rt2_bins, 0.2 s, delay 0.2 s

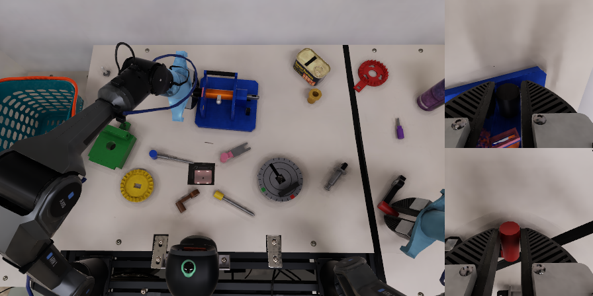R 143 -441 20, 25 13 -96, -77 63 -12, 20. L 460 60 47, 37 -24 -90, 91 -9 40, 24. Camera 109 -27 685, 29 1 -96, 1 -100 -1

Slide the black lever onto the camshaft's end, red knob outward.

0 140 141 144 127 130 137 255 128 128 128 128 128 128 255
